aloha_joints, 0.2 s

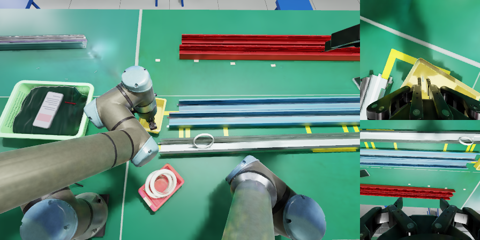R joints 45 -128 110 -96 -71 -42, 375 -387 440, 50 -2 -87, -2 100 -4, 88. L joints 39 -85 134 -139 -91 19, 351 108 39, 0 0 -100, 93 36 0, 14. Camera 71 2 747, 38 -2 -93, -2 -100 2
[0.686, -1.487, 2.333, -2.427, -1.581, 0.330, 0.16, 0.787, -2.226, 1.921, -1.682, -1.232, -0.729, 1.00]

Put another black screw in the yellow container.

[0.686, -1.522, 2.315, -2.372, -1.581, 0.329, 0.17, 0.787, -2.226, 1.921, -1.682, -1.232, -0.729, 1.00]
